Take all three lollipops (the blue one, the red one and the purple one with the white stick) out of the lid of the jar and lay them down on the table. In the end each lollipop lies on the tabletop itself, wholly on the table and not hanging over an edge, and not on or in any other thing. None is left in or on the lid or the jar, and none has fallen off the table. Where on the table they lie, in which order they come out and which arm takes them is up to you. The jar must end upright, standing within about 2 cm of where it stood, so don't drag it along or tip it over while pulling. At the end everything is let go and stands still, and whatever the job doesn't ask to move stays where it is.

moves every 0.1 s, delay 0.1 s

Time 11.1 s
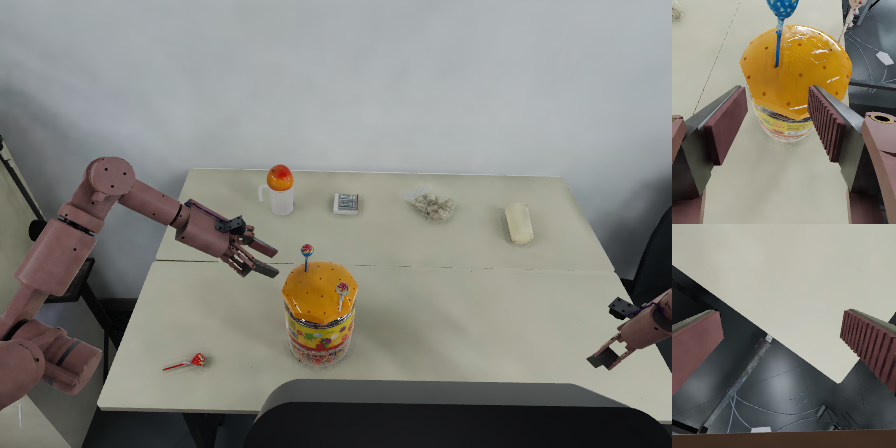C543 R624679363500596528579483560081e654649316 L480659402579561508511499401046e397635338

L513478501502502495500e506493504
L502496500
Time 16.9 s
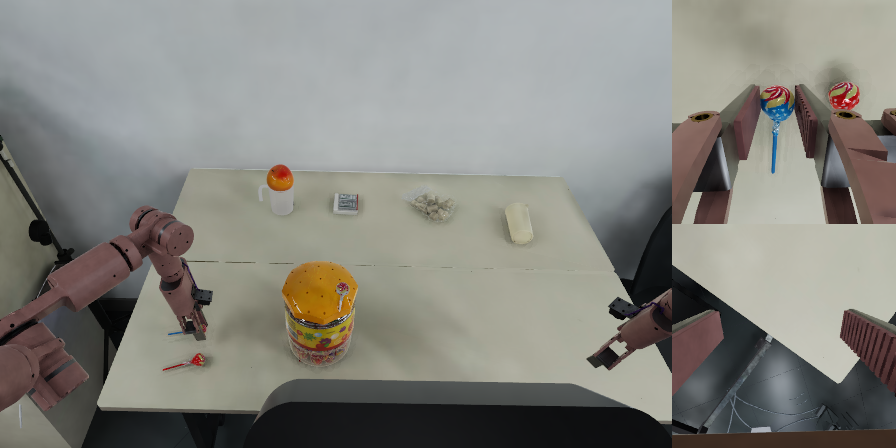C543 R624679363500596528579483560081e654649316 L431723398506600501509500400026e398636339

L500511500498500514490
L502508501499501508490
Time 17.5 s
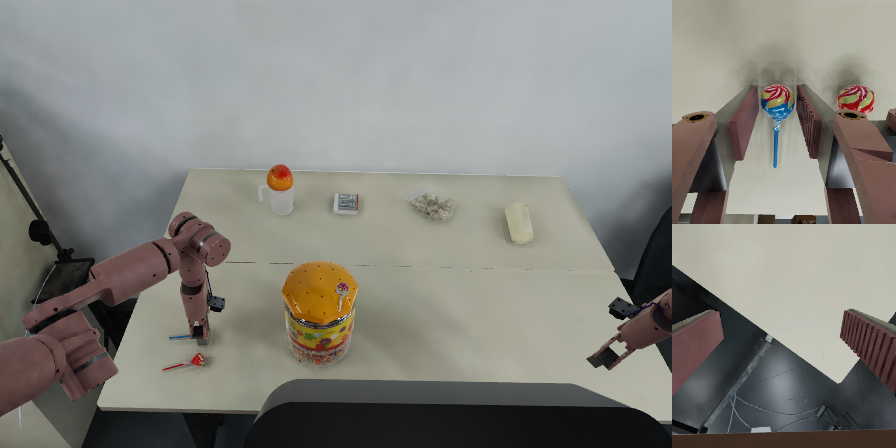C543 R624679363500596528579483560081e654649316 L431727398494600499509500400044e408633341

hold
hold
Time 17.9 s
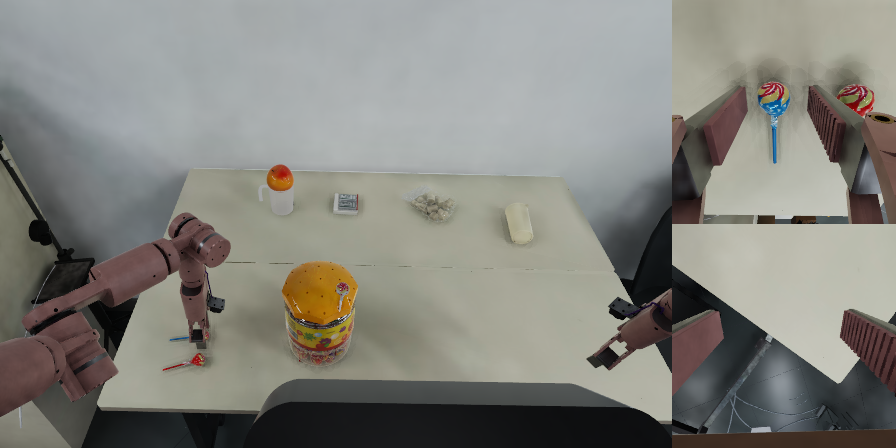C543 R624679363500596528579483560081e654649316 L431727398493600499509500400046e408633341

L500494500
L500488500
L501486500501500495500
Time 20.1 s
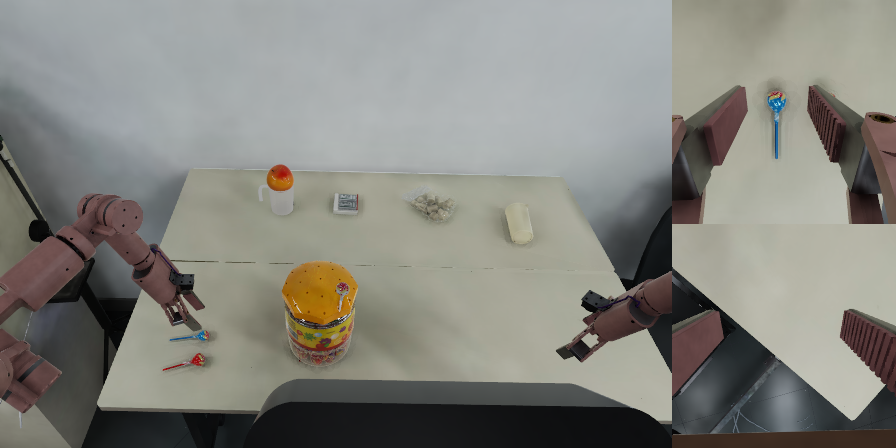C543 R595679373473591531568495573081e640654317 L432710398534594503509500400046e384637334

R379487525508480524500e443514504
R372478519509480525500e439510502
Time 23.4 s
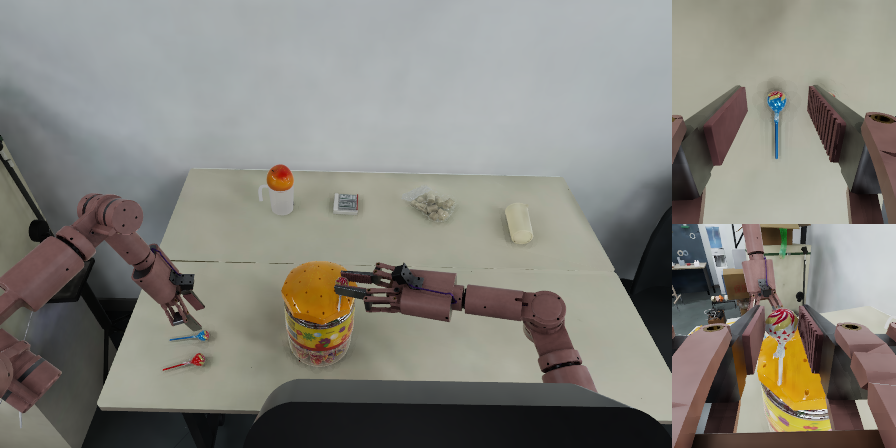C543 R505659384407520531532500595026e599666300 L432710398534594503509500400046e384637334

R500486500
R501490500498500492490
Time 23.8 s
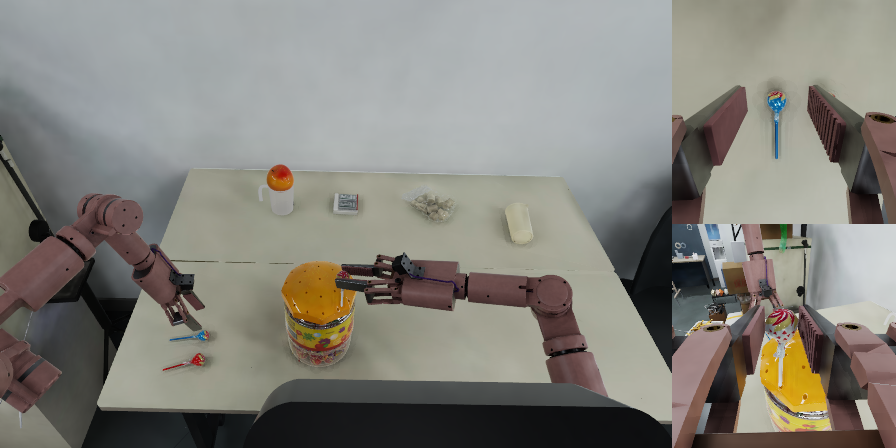C543 R506655384410533530532501595026e599662307 L432710398534594503509500400046e384637334

R504493500496500482490
R506493500495500482490
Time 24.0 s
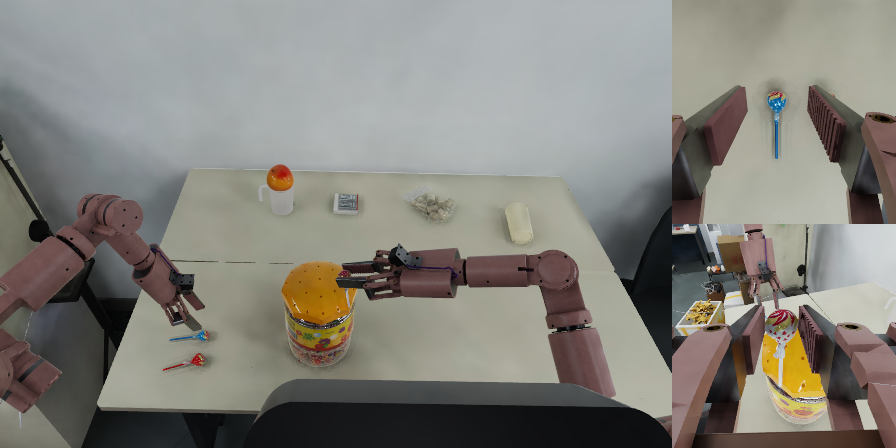C543 R507655383416546528532501595026e598657315 L432710398534594503509500400046e384637334

R508491499495500482490
R505493500498500490490
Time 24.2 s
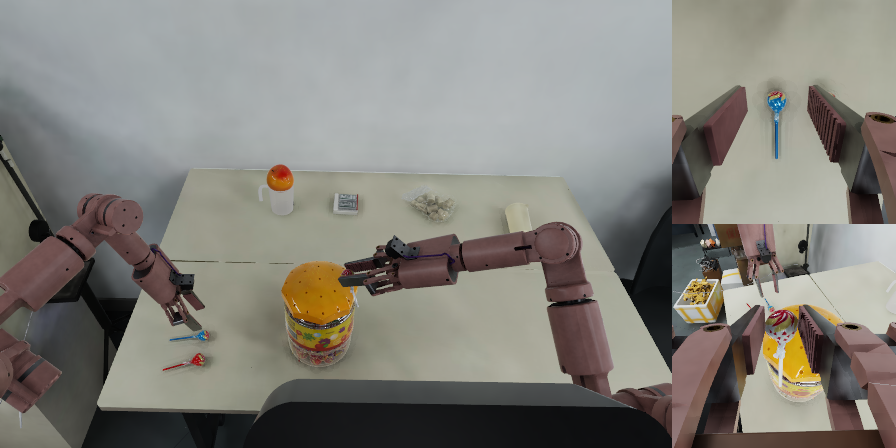C543 R509653382423558526532501595026e597651321 L432710398534594503509500400046e384637334

R500496501
hold
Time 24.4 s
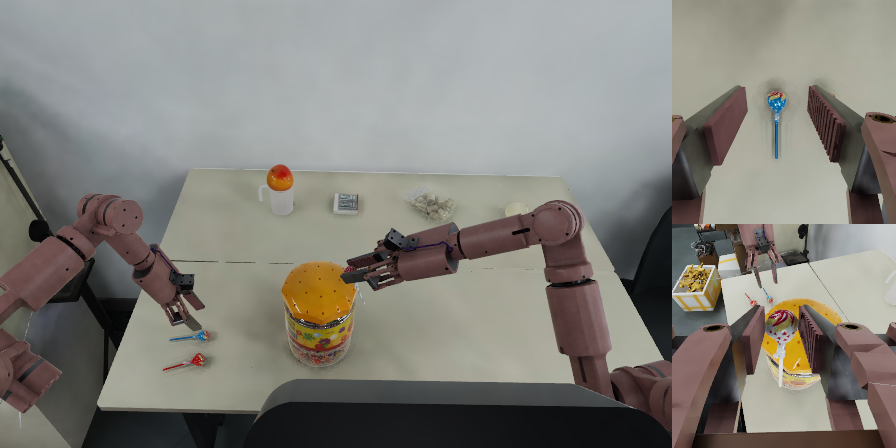C543 R509652383424559526532500595026e596648324 L432710398534594503509500400046e384637334

hold
hold
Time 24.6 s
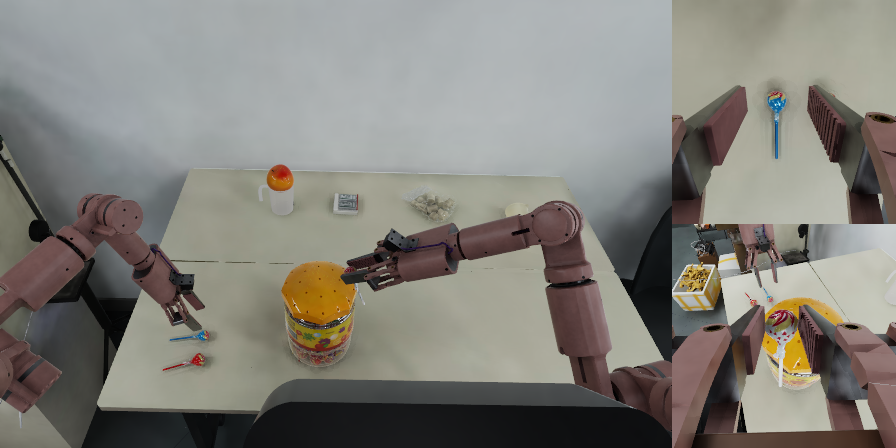C543 R509652383424559526532500595026e597649324 L432710398534594503509500400046e384637334

hold
R517545500496500489490e509504499
R567640493488501465490e528514493
R557610493491501472490e522512494
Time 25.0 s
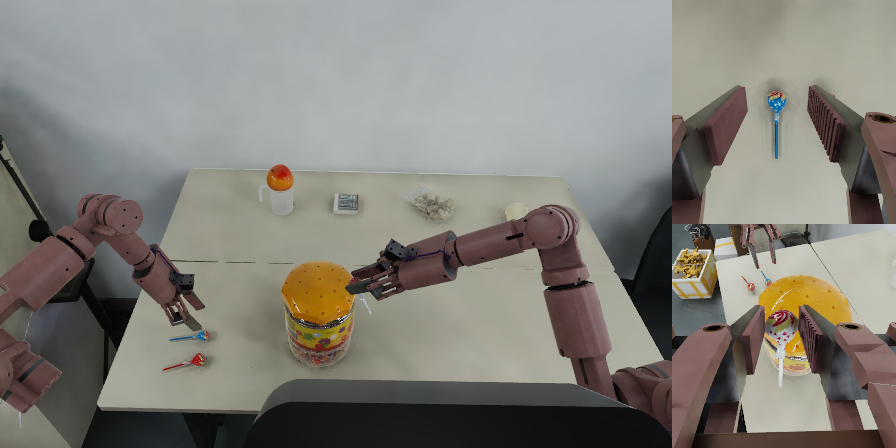C543 R520679382440577521532499595026e601651322 L432710398534594503509500400046e384637334

R585616479488500467490e526512492
R565583484492499475490e519508495
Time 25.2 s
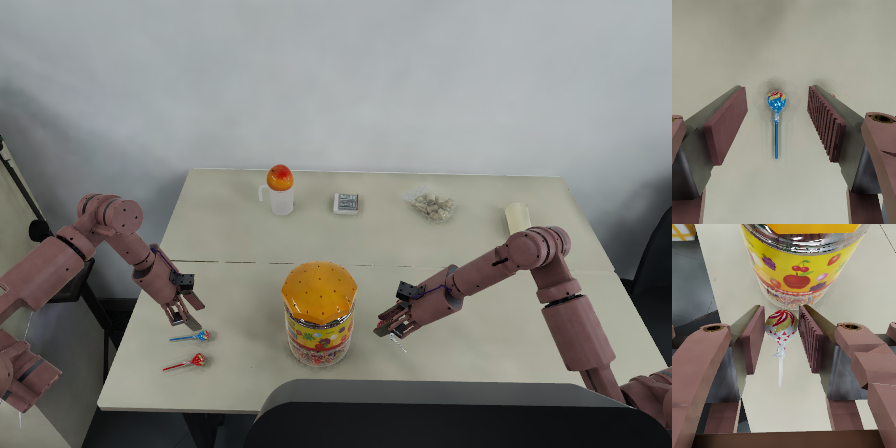C543 R535701379459590515532499595026e606654321 L432710398534594503509500400046e384637334

R559563481493499480490e517507494
R534533490496500489490e509503497
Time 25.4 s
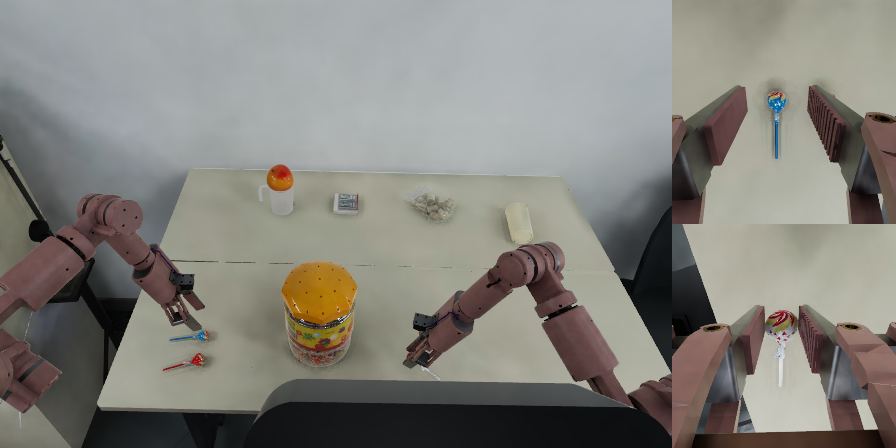C543 R547714375471595510531499595026e609655320 L432710398534594503509500400046e384637334

R513512495498500496490
hold
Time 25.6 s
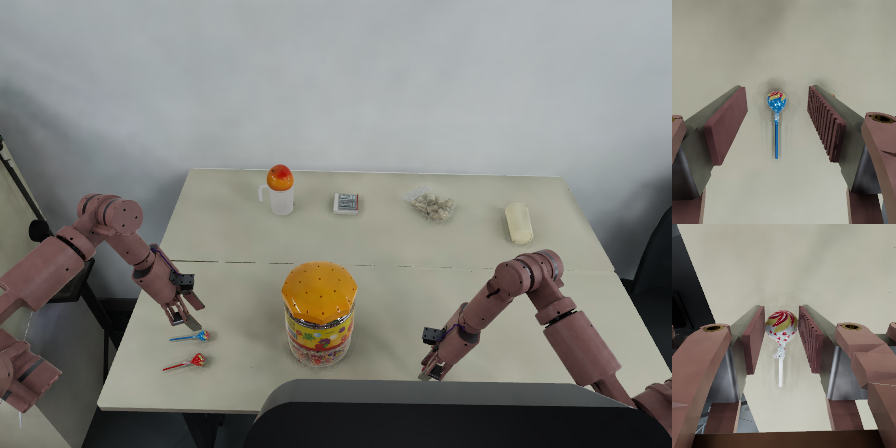C543 R551718373475597508532501595026e611655319 L432710398534594503509500400046e384637334

hold
hold
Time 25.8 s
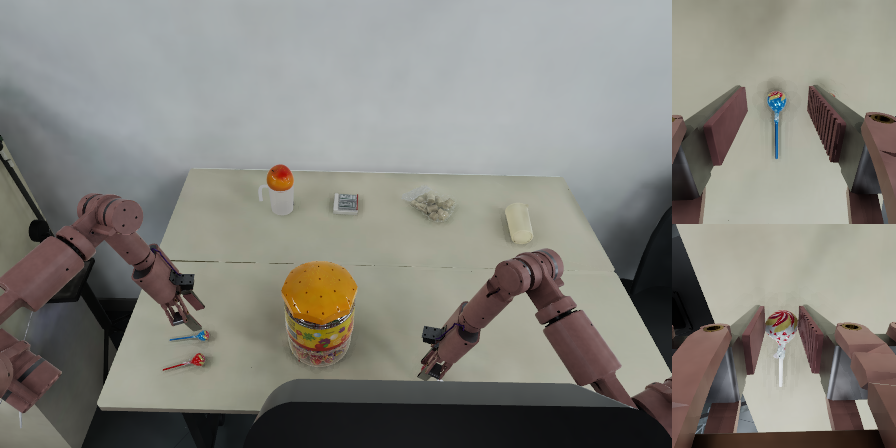C543 R551718374475597508532500595026e610655320 L432710398534594503509500400046e384637334

hold
R500505500498500494490
R501510500496501488490
R499510500496500487490
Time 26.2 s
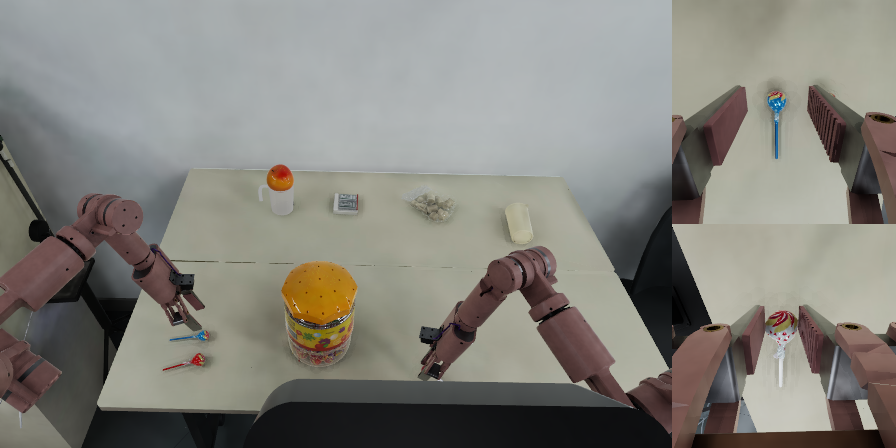C543 R551720374484599505532500595026e606652322 L432710398534594503509500400046e384637334

R499511500496500487490
R499510500496500487490
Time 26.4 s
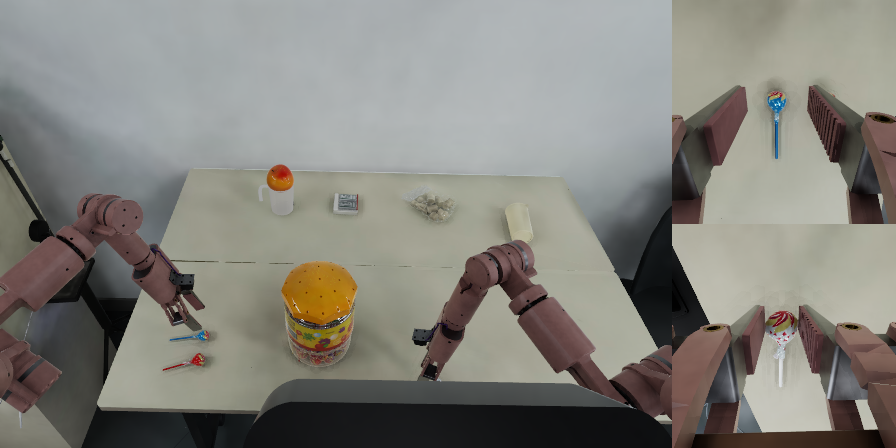C543 R552723374494600502532500595026e599647325 L432710398534594503509500400046e384637334

R498510500495500487490
R498508499497500492490
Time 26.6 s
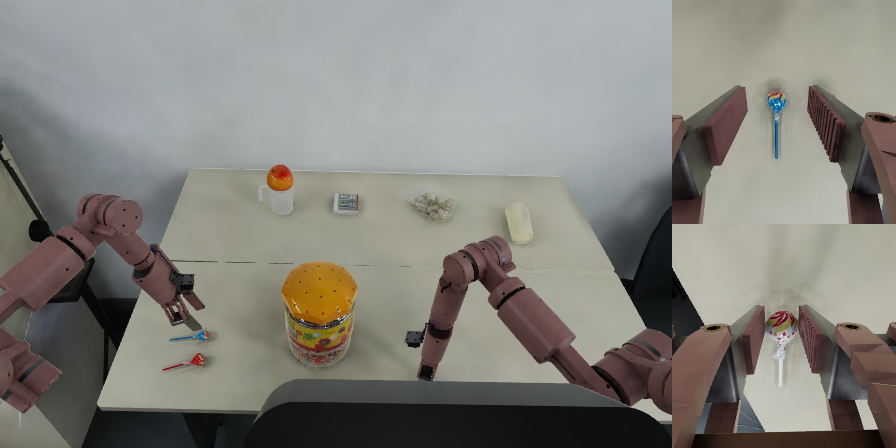C543 R552726374504600499533500595026e592642327 L432710398534594503509500400046e384637334

R497504499
R499502500500500500522
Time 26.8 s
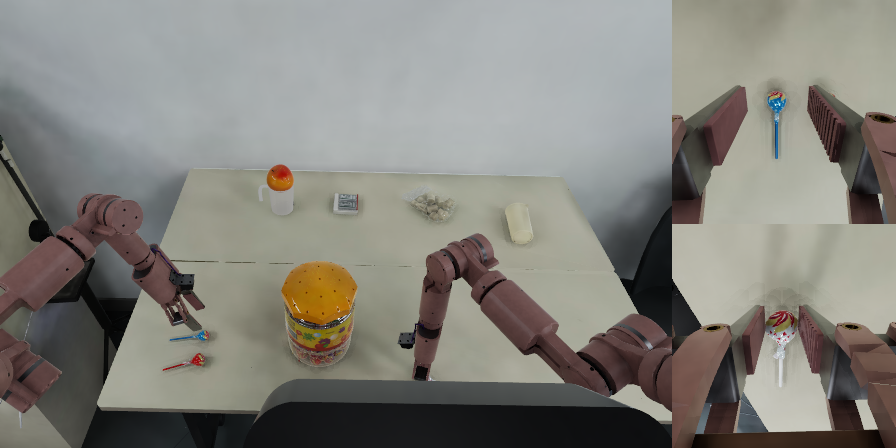C543 R551726374506600498532500595026e589639328 L432710398534594503509500400046e384637334

R500500500500500500522
R500500500500500500517
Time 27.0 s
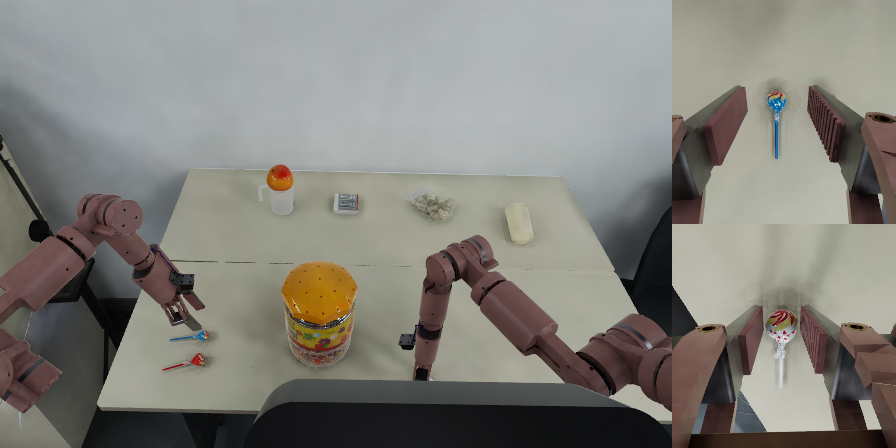C543 R551727374506600498532500595043e589639328 L432710398534594503509500400046e384637334

hold
hold
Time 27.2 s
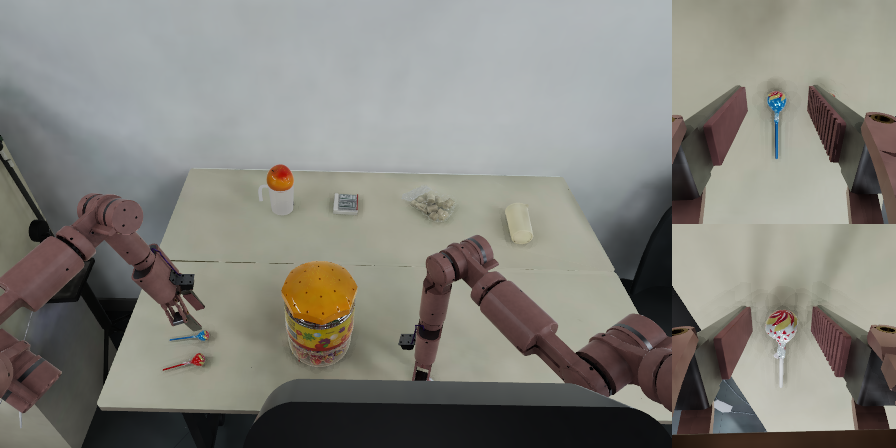C543 R551727374506600498532500595045e589639328 L432710398534594503509500400046e384637334

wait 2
R500495500
R500489500
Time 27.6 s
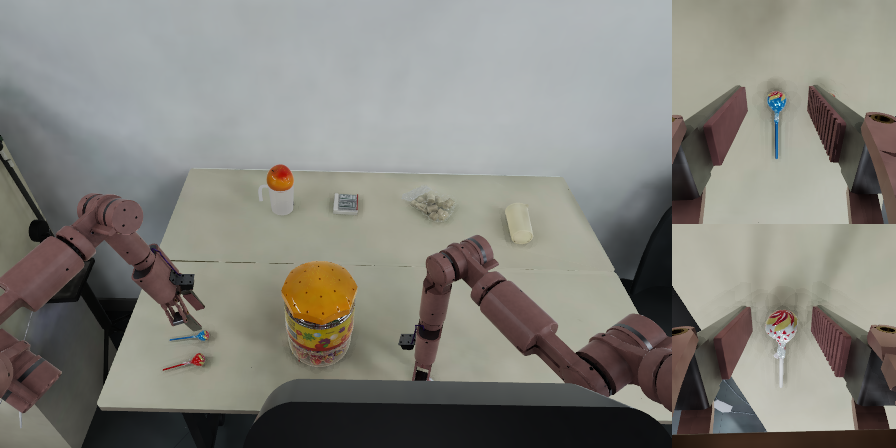C543 R551726373506600498532500595045e589639328 L432710398534594503509500400046e384637334

R500486501502500505500
R500486501503500509500
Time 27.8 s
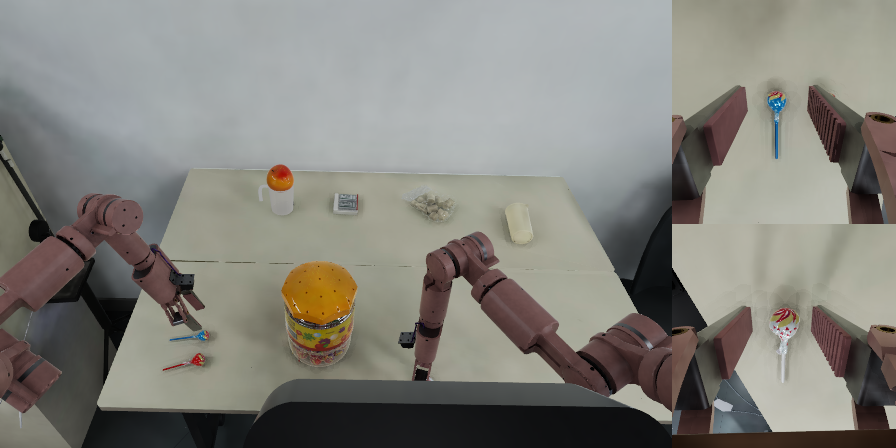C543 R550722374502600499532500595045e592641327 L432710398534594503509500400046e384637334

R502489500503500510500
R501488501504500510500
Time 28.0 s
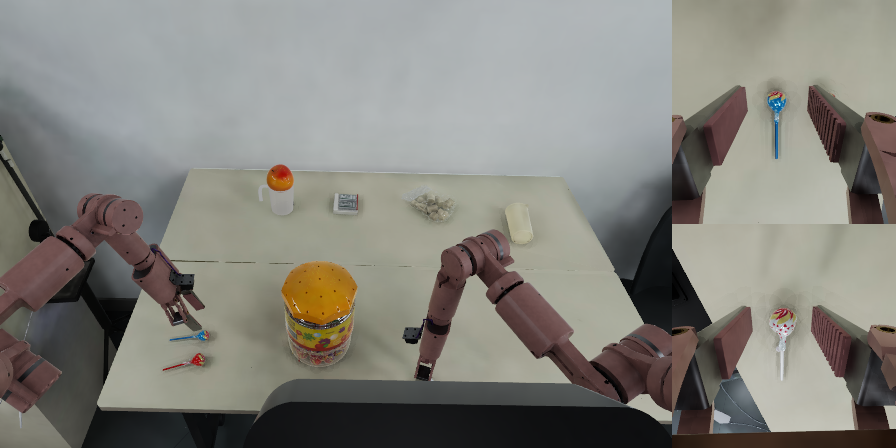C543 R550720374495600501531500595045e597645326 L432710398534594503509500400046e384637334

R502487501504500510500
R501487500503500510500
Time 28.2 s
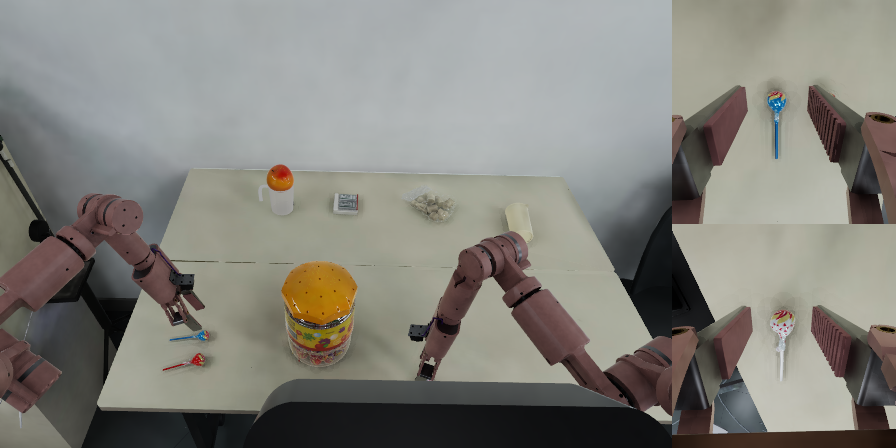C543 R550716374487599504531500595045e603649324 L432710398534594503509500400046e384637334

R501488500503500510500
R501487500504500511500
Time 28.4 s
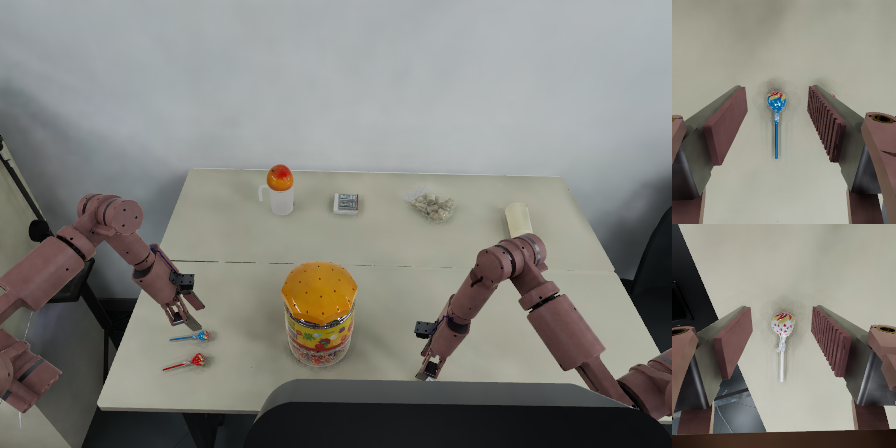C543 R550714374479598507531500595045e607652323 L432710398534594503509500400046e384637334

R501487500504501511500
R502488501503501510500
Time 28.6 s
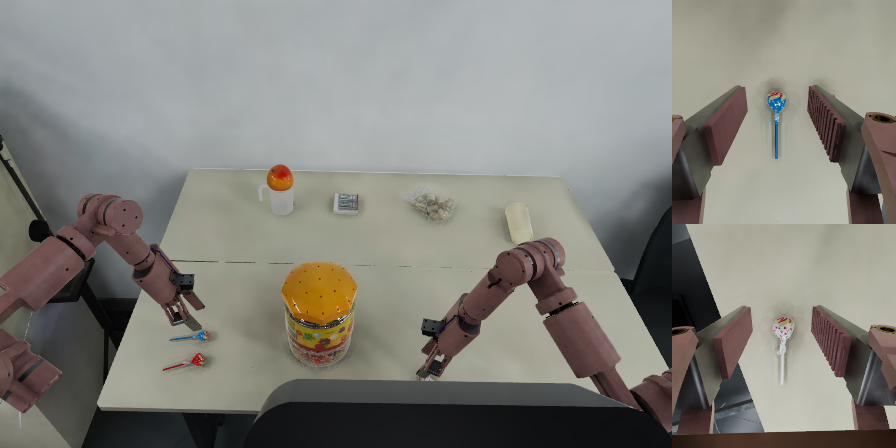C543 R550710374469595510532500595045e613655320 L432710398534594503509500400046e384637334

R502494501502500505500
R502499500
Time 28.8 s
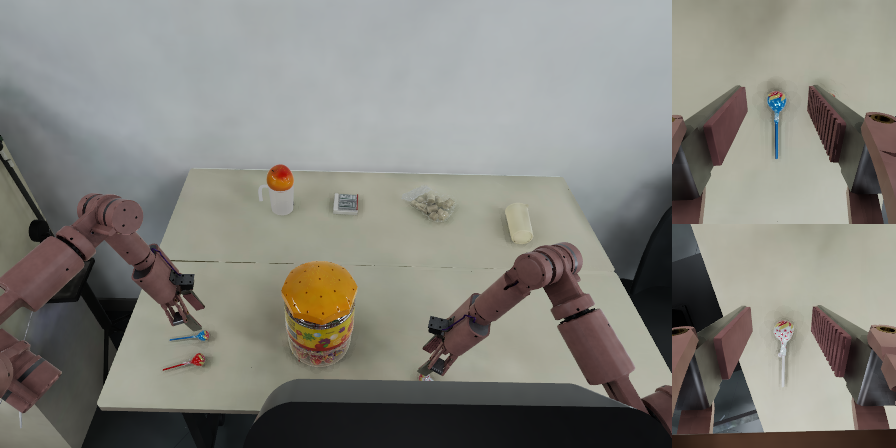C543 R550709374467594511532500595045e614656319 L432710398534594503509500400046e384637334

hold
hold
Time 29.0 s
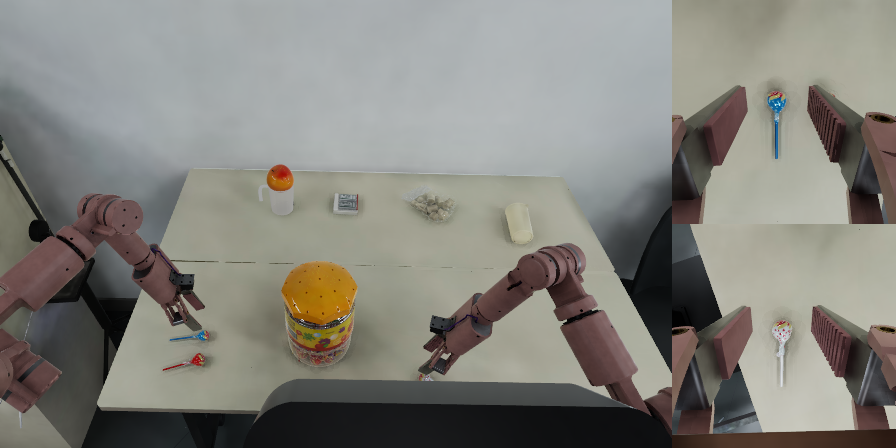C543 R550709374467594511532500595045e614656319 L432710398534594503509500400046e384637334

hold
hold
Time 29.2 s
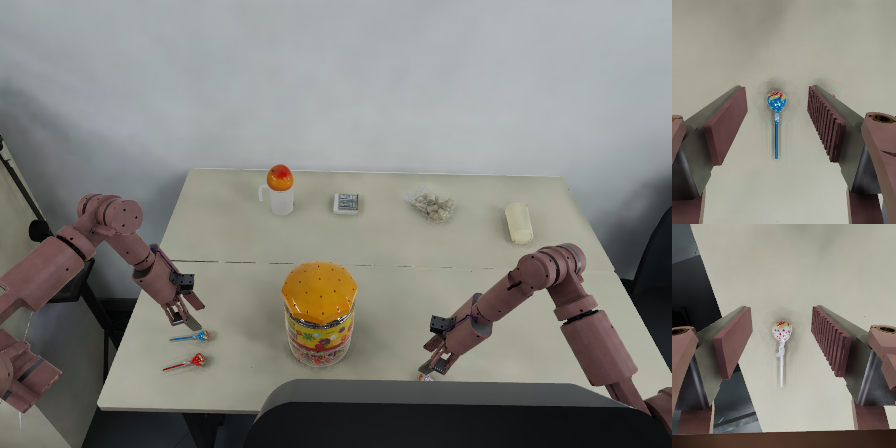C543 R550709374467594511532500595045e614656319 L432710398534594503509500400046e384637334

hold
hold
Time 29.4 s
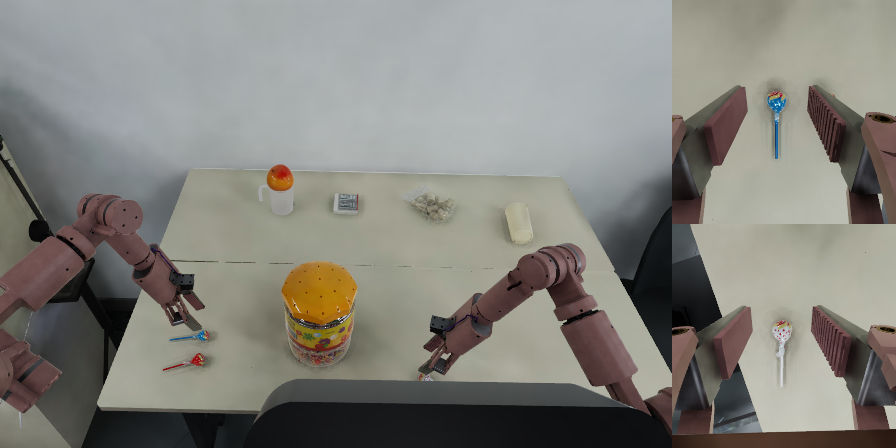C543 R550709374467594511532500595045e614656319 L432710398534594503509500400046e384637334

hold
hold
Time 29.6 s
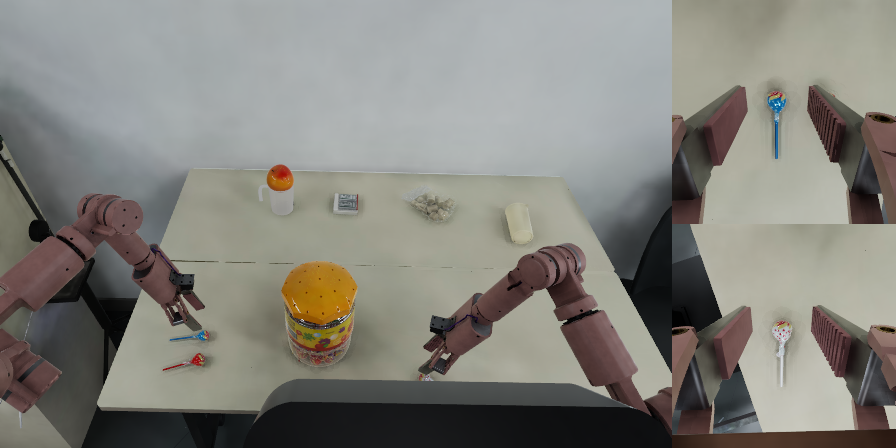C543 R550709374467594511532500595045e614656319 L432710398534594503509500400046e384637334

hold
hold
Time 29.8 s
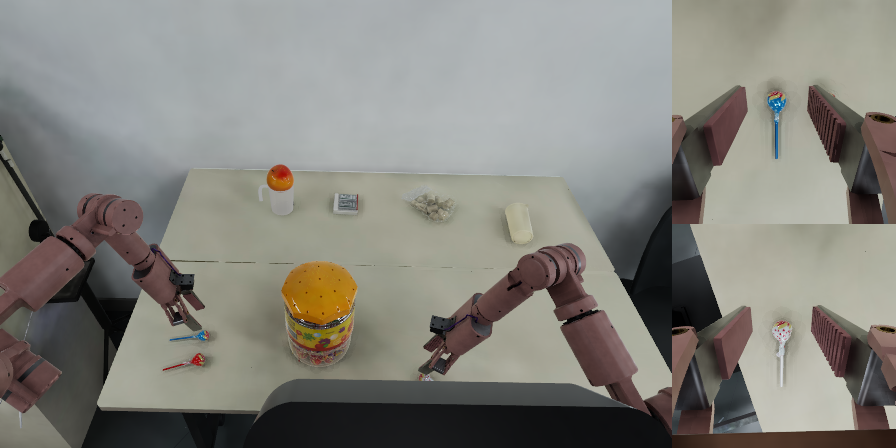C543 R550709374467594511532500595045e614656319 L432710398534594503509500400046e384637334

hold
hold
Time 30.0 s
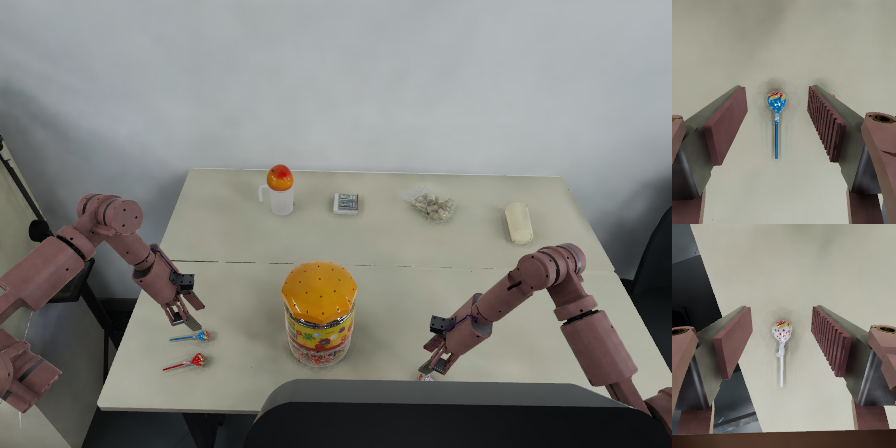C543 R550709374467594511532500595045e614656319 L432710398534594503509500400046e384637334

hold
